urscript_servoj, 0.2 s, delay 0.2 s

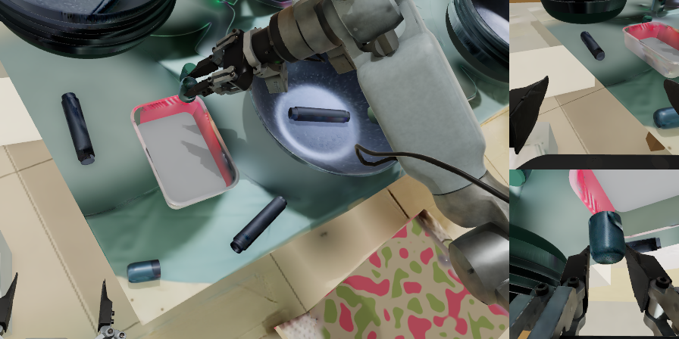R joints -10 77 -5 74 156 41 81, 590 46 117, 14 56 -82, -98 17 -5, 28. L joints 123 -75 -35 -133 -11 -7 -1, 302 227 115, 95 -11 -28, -12 -99 -2, 92. Camera 152 197 701, 42 -33 -84, -15 -94 30
servoj([-0.1772, 1.3502, -0.0833, 1.2878, 2.7154, 0.7084, 1.4094]) # right
rq_move(177) # right
servoj([2.1490, -1.3157, -0.6084, -2.3175, -0.1963, -0.1234, -0.0123]) # left
rq_move(0) # left

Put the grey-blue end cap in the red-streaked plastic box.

servoj([-0.2669, 1.4737, -0.0511, 1.2586, 2.6682, 0.7349, 1.3265]) # right
rq_move(209) # right
